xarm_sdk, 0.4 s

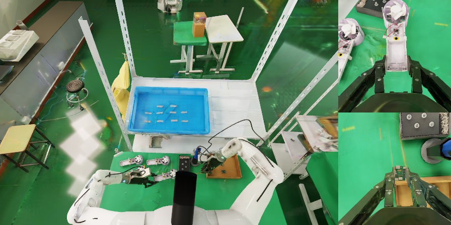R 389 -203 106, 1 31 -95, 99 -14 -3, 22. L 351 125 55, 19 -72 -67, -97 -26 0, 40. Camera -78 49 1335, 63 -1 -78, -1 -100 1
right.set_servo_cartesian([389.4, -203.3, 106.4, -178.0, -17.9, 81.4])
right.set_gripper_position(193)
left.set_servo_cartesian([351.5, 125.4, 54.6, 179.9, -48.0, -75.1])
left.set_gripper_position(361)

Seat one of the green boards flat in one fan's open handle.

right.set_servo_cartesian([373.1, -140.2, 105.3, -177.6, -18.0, 87.4])
right.set_gripper_position(99)
left.set_servo_cartesian([333.1, 109.0, 45.5, 179.8, -48.0, -77.4])
left.set_gripper_position(0)
